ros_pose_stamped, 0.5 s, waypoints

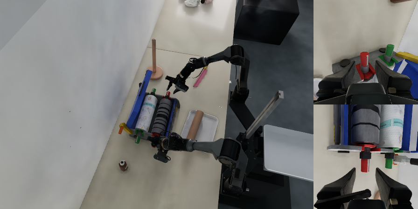R 431 -193 105, 43 28 -86, 89 1 45, 43. L 432 190 103, 45 -25 -86, 89 1 46, 44. Camera 316 639 1234, 13 -52 -84, -97 -25 0
right_pose: {position: {x: 0.4306, y: -0.1935, z: 0.1049}, orientation: {x: 0.654, y: 0.708, z: 0.258, w: 0.066}}
right_gripper: {position: 0.0434}
left_pose: {position: {x: 0.4315, y: 0.1897, z: 0.1030}, orientation: {x: 0.700, y: 0.663, z: 0.079, w: 0.253}}
left_gripper: {position: 0.0436}

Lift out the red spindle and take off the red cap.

right_pose: {position: {x: 0.4433, y: -0.1825, z: 0.0689}, orientation: {x: 0.654, y: 0.709, z: 0.256, w: 0.070}}
right_gripper: {position: 0.0443}
left_pose: {position: {x: 0.4425, y: 0.1803, z: 0.0675}, orientation: {x: 0.700, y: 0.663, z: 0.079, w: 0.253}}
left_gripper: {position: 0.0437}
